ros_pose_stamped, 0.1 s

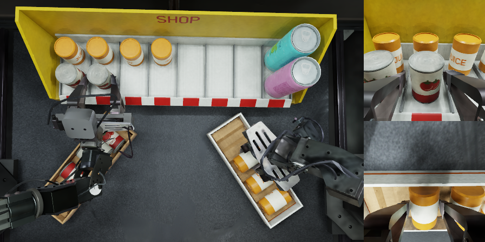R 91 -185 31, -11 14 -98, -84 -55 2, 41. L 264 156 127, 96 -1 -26, -1 -100 1, 48. Camera 149 -2 708, 5 -3 -100, 0 -100 3
right_pose: {position: {x: 0.0911, y: -0.1848, z: 0.0315}, orientation: {x: -0.875, y: 0.475, z: 0.083, w: 0.035}}
right_gripper: {position: 0.0411}
left_pose: {position: {x: 0.2645, y: 0.1559, z: 0.1265}, orientation: {x: 0.795, y: 0.000, z: 0.607, w: 0.005}}
left_gripper: {position: 0.0485}

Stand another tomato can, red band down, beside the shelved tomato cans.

right_pose: {position: {x: 0.0929, y: -0.1858, z: 0.0412}, orientation: {x: -0.873, y: 0.479, z: 0.083, w: 0.035}}
right_gripper: {position: 0.0285}
left_pose: {position: {x: 0.2343, y: 0.1510, z: 0.1381}, orientation: {x: 0.793, y: -0.011, z: 0.609, w: 0.004}}
left_gripper: {position: 0.0482}
